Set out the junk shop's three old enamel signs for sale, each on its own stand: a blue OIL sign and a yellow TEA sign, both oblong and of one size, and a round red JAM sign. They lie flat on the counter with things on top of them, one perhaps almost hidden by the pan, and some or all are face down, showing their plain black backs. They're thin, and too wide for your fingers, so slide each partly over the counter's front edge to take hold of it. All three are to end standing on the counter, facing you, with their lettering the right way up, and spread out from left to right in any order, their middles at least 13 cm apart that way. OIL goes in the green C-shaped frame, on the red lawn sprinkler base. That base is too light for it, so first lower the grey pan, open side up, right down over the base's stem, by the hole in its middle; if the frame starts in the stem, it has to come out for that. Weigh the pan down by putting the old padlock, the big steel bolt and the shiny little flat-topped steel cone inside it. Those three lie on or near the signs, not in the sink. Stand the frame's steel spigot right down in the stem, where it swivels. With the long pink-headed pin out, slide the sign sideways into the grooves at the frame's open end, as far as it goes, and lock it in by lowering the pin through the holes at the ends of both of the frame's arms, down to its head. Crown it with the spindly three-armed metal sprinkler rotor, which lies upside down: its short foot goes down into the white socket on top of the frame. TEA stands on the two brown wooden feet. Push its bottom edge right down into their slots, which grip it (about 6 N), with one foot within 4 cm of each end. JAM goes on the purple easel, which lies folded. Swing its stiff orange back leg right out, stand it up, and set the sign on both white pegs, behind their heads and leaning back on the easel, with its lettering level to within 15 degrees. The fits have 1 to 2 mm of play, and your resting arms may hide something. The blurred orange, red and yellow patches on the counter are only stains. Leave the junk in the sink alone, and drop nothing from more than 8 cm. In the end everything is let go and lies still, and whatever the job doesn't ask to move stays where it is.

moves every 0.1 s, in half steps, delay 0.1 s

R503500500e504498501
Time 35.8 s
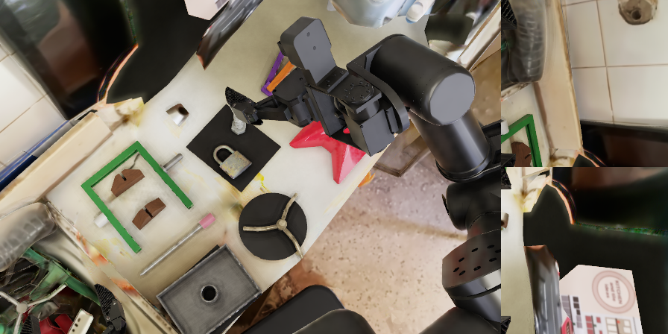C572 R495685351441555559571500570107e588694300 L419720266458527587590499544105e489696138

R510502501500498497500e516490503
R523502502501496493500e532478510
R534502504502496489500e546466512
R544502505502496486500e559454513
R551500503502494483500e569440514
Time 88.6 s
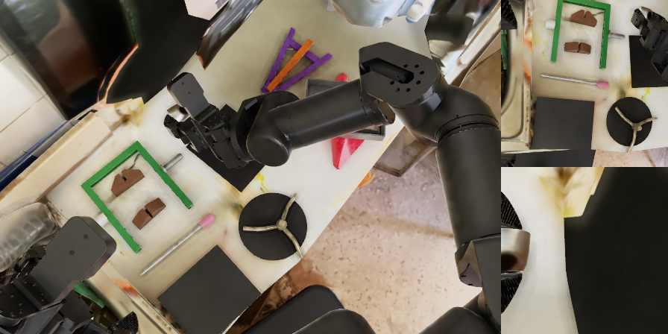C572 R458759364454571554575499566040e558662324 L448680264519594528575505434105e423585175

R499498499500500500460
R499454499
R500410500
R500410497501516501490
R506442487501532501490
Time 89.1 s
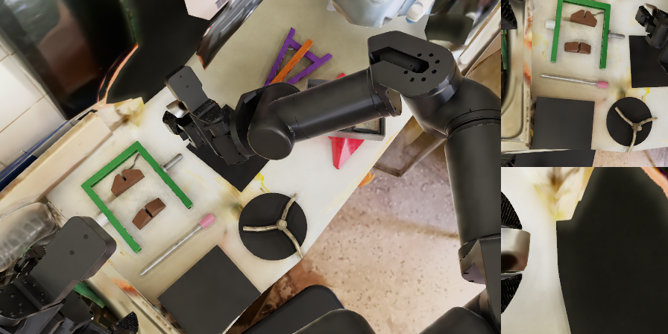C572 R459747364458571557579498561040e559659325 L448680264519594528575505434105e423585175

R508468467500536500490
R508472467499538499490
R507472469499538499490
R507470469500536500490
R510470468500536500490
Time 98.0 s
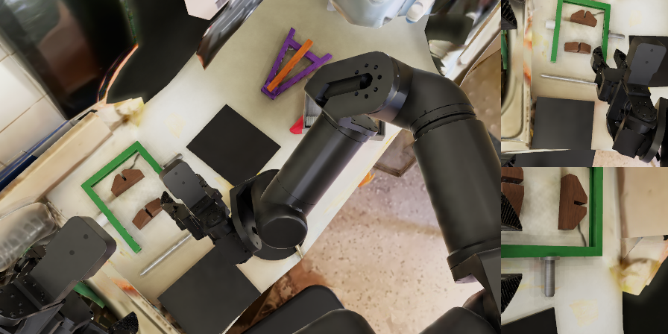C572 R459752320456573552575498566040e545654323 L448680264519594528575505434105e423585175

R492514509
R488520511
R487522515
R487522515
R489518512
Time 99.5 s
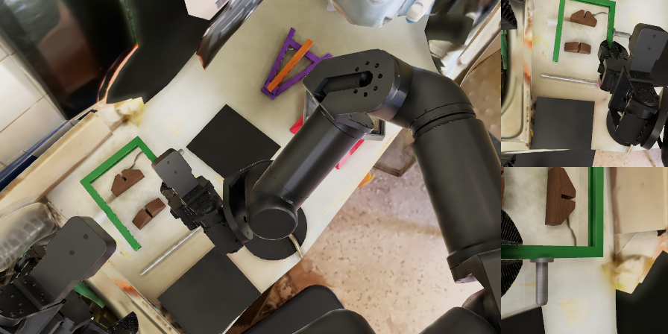C572 R457745323453574548574503567014e552650324 L448680264519594528575505434105e423585175

R584434538468498520490
R582434534468498520490
R581430536470498521490
R580430537470498521490
R581430538471498520490
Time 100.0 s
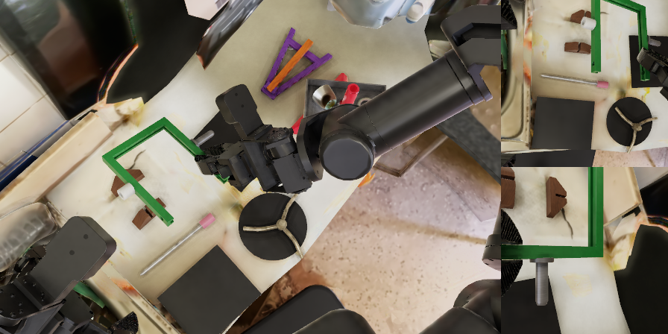C572 R481729331438576520567538564014e592639321 L448680264519594528575505434105e423585175

R579428541471500520490
R579428544470500521490
R577428546470500521490
R579430547471500520490
R577428546473500521490
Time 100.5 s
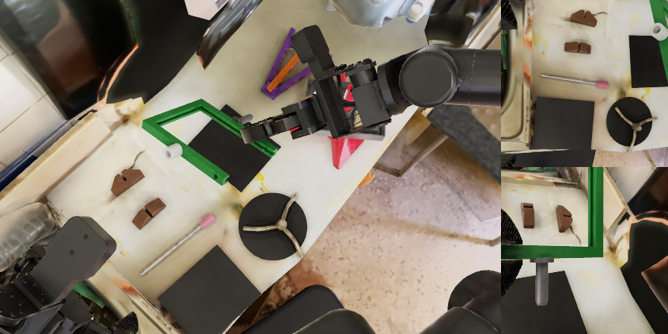C572 R499715337427568499558563552014e615639309 L448680264519594528575505434105e423585175

R579430547470500521490
R580430546470500521490
R579430547471500520490
R579432544471500520490
R547460532484500512490
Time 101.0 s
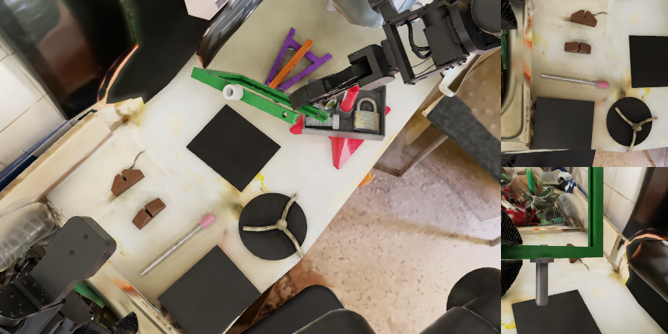C572 R519699345416551479543584532014e620640304 L448680264519594528575505434105e423585175

R515486519
R499496501
hold
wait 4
R500500500499502501490e501502499
R501506501493506507490e503506497
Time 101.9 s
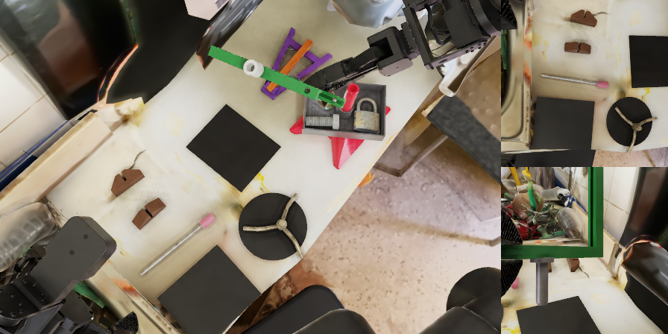C572 R521697347415548479541586530014e620640305 L448680264519594528575505434105e423585175

R507514507485512516490e505512494
R520524510479516524490e508518491
R535530515477520528490e511520488
R552536520477524528490e515520484
R568536521480526528490e517518481
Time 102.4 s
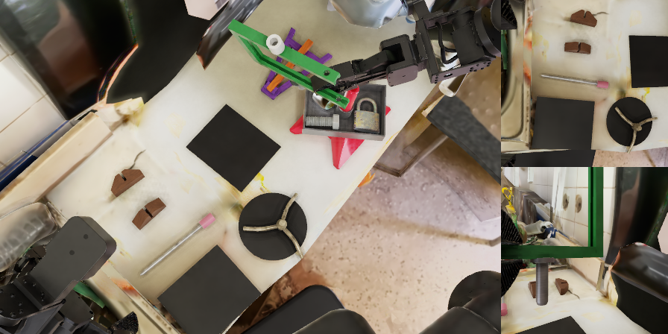C572 R526699350404524486523597511014e622643303 L448680264519594528575505434105e423585175

R582538520484528526490e517514478
R591534515490526523490e517508478
R594528510492522517490e515500481
R585520504495518514490e512496487
R567514501496514510490e508496491
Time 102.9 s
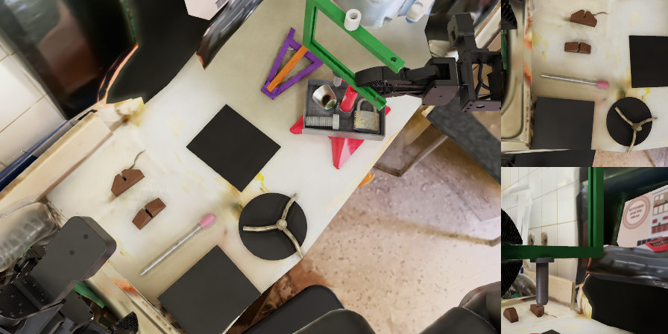C572 R547704354400502505502600501014e625645299 L448680264519594528575505434105e423585175

R542512498499508504490e505496494
R520506499e503498497
R506502500
hold
hold
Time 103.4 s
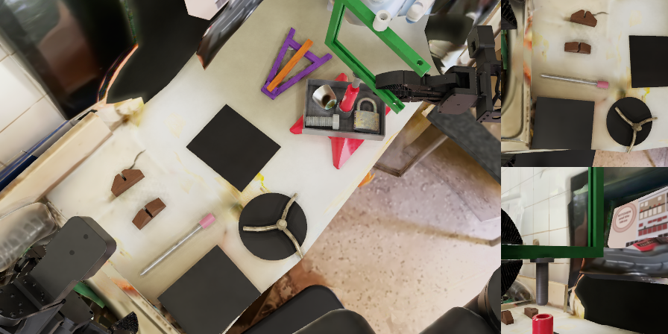C572 R552706354400500508500600500014e626645298 L448680264519594528575505434105e423585175

hold
R503504500
R501508499
R501512499
R499512499
R499512499
R500510497
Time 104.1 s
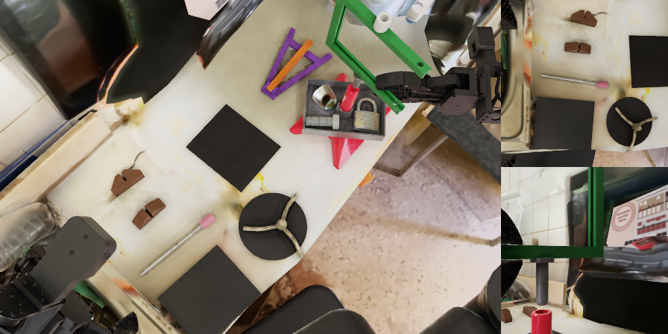C572 R552707354400500508500600500014e626645298 L448680264519594528575505434105e423585175

R500506497
hold
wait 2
R499506499501500501490
R497510497
R497508497
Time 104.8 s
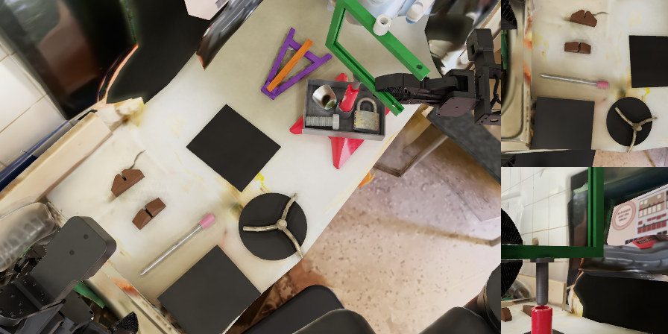C572 R552709354400500508500600501014e625646299 L448680264519594528575505434105e423585175

R499506499
R500508500
R500508500
R500510500
R500510500
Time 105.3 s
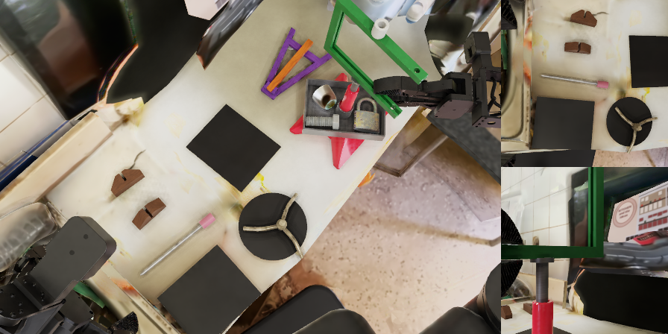C572 R552710354400499508500600501014e624646300 L448680264519594528575505434105e423585175

R500510500
R500506500
R500502500
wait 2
R501512499
R501524499
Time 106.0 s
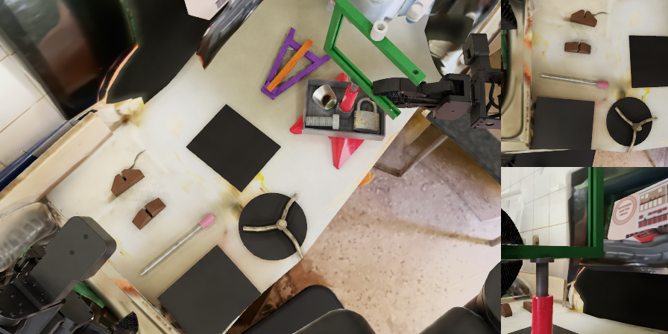C572 R552712354400499508499600501014e623648301 L448680264519594528575505434105e423585175

R499532499
R500532500
R501532499
R501534499
R501526499
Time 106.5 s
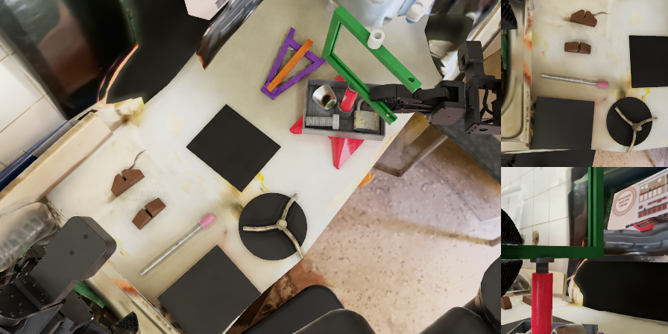C572 R552719354400499508499600501014e620650304 L448680264519594528575505434105e423585175

R501514499499500499522
R501504499500500500522
R501502499500500500519
R500504497499500499509
R500504497
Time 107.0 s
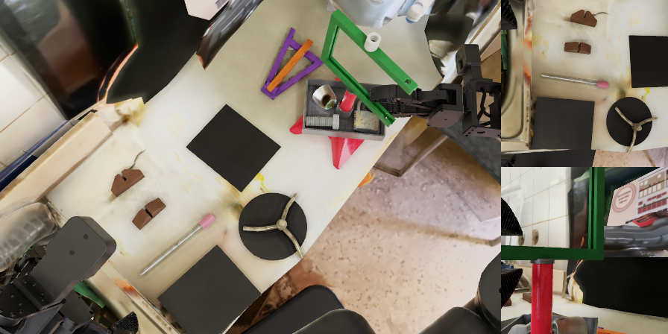C572 R552720354400499509499600501032e618651305 L448680264519594528575505434105e423585175

R501504499
hold
hold
R510502498
R518502498
R524502497
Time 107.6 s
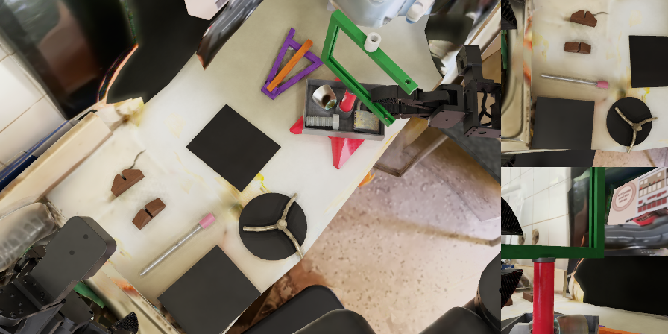C572 R553721354400499508499600501032e619652305 L448680264519594528575505434105e423585175

R523500499
R523500499
R521500500
R518502501
R516502501
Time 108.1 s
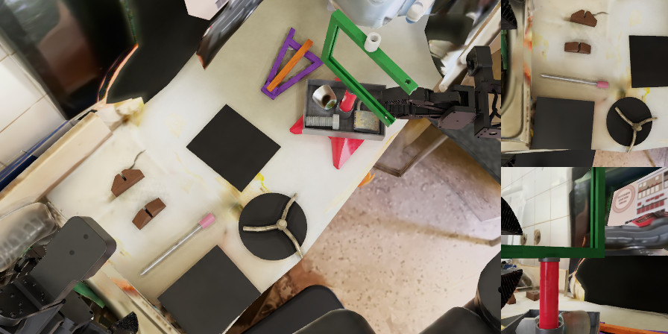C572 R559721353400499509499600501032e619652304 L448680264519594528575505434105e423585175

R513500498
R511498499
R511496499
R513496501
R511496499
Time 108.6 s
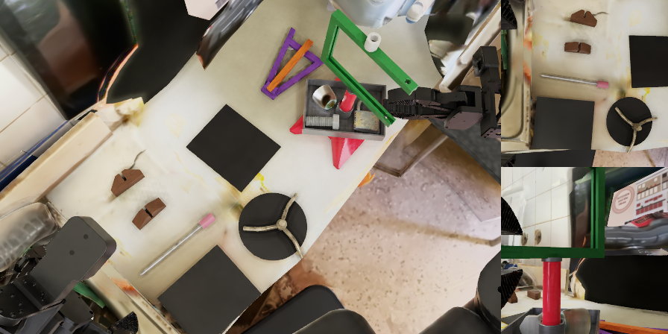C572 R561720353400499508499600500032e619652304 L448680264519594528575505434105e423585175

R510496501
R511496499
R513496501
R511496502
R510496501
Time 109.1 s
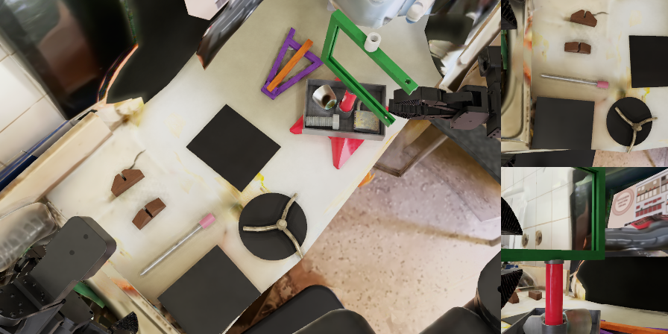C572 R563720353400499508499600500032e620651304 L448680264519594528575505434105e423585175

R511496499
R510496501
R506498503
R504498501
hold
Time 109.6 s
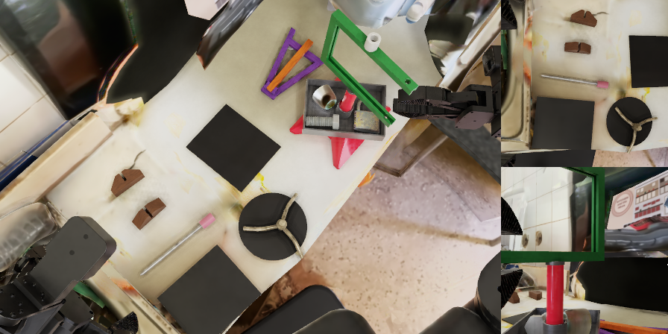C572 R565719353400499508499600500032e620651303 L448680264519594528575505434105e423585176

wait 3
L502502504e499500504
L509508517503500497500e494502513
L521516533507498493500e490506526
L532524548509496490500e484510539
L540532560512494487500e480514552
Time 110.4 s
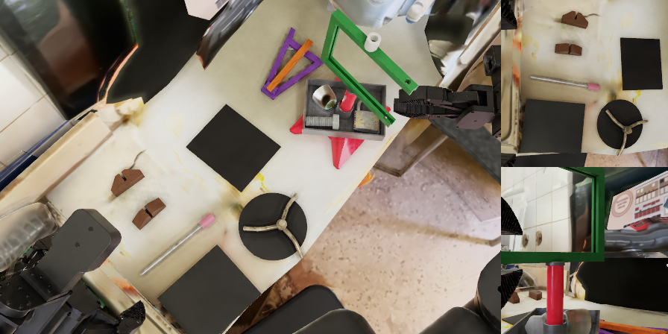C572 R565719353400499509499600500032e620651303 L452682271522592533576505435105e421587180

L548538573513490482500e475520564
L551542581513484480500e472530572
L551548587514478478500e470540578
L548554587513472477500e469550582
L542562584510466477500e469562585
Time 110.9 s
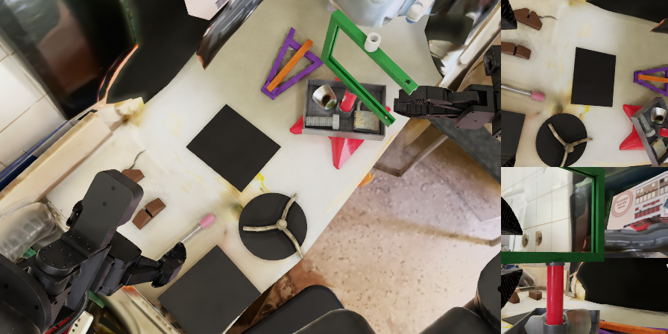C572 R565719353400499509499600500032e620651303 L463692293529581551587500450105e415595197

L531568582507458477500e472572585
L520580570502450477500e476584583
L505594554495446479500e478594578
L497606533488442481500e484602572
L489618512481440485500e490606564
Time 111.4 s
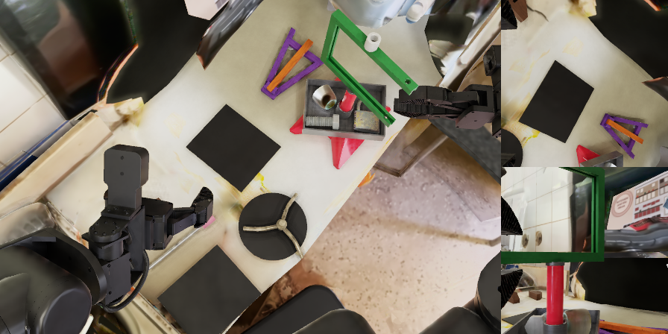C572 R565719353400499509499600500032e620651303 L465712310515576563599485495105e410615216

L489626485475440488500e497608554
L490628461470442492500e501608544
L493626439467446495500e506606535
L498618428466450496500e511598526
L506606416464456498500e512588519
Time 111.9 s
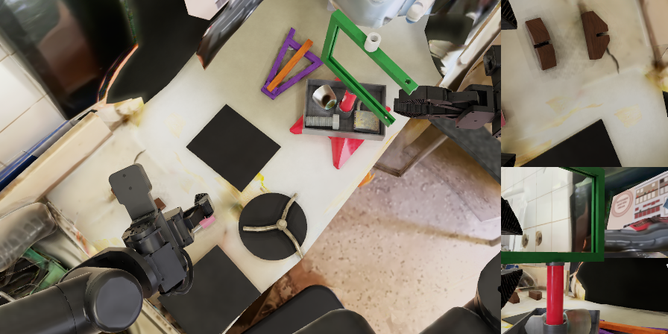C572 R565719353400499509499600500032e620651303 L460742300490590542587487548105e410639227

L509588416467464497500e513576512
L512568424472472499500e512562505
L510548441479480500500e510546504
L510528466487488499500e506528503
L503512484494494500500e503512500
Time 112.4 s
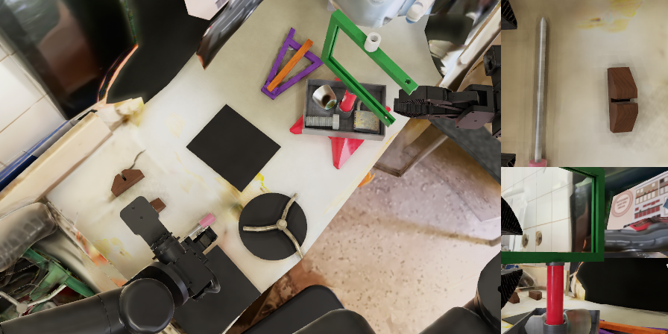C572 R565719353400499509499600500032e620651303 L462757283483597518573500568105e412653229

hold
hold
hold
hold
L500518500500502500471
L500536500500502500470
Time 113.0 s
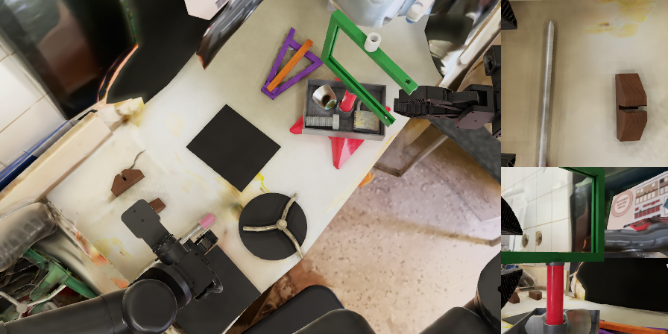C572 R565719353400499509499600500032e620651303 L462758283483597518573500568103e412655229

L500532497500500500473
L500516497500500500484
L516504482
L532502467500504500500
L542504457499506499500
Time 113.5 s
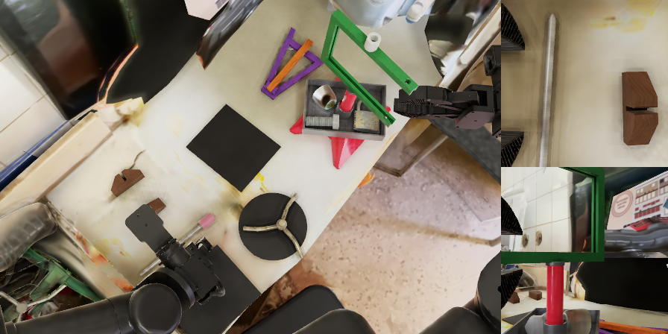C572 R565719353400499509499600500032e620651303 L465762280483597519573500568075e414657230

L535502464499506499500
L532502464497506500500
L532502464497506500500
L521500476
L508498491
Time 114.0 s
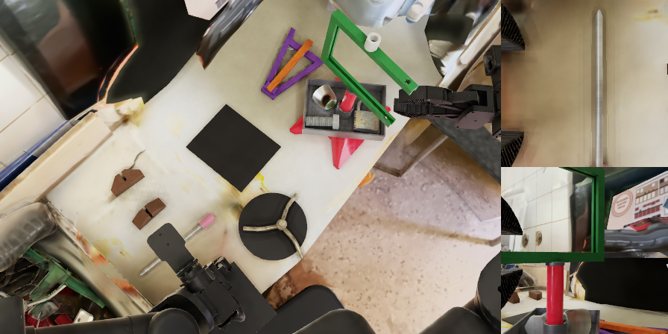C572 R565719353400499509499600500032e620651303 L472762273484597518576500565075e415659231

L495484506
L489470512
L491464510
L495466506
L502466480514496491500
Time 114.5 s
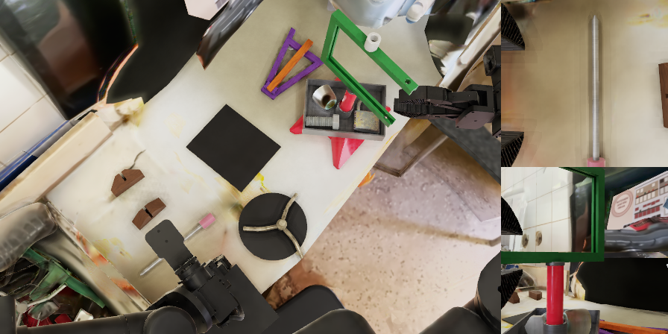C572 R565719353400499509499600500032e620651303 L471756274484597518576500564075e412657228

L504460460527492482500
L505464435527490476500e452498419
L508466434527492476500e460502416
L507466436527492479500
L507468433526490477500
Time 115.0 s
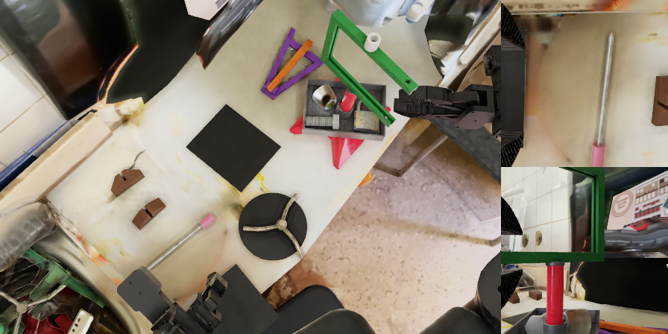C572 R565719353400499509499600500032e620651303 L473745264499590545569468565075e404656210

L506470430524490476500
L505470432526490477500
L505470432526490477500
L506472430524490476500
L504470433524488476500
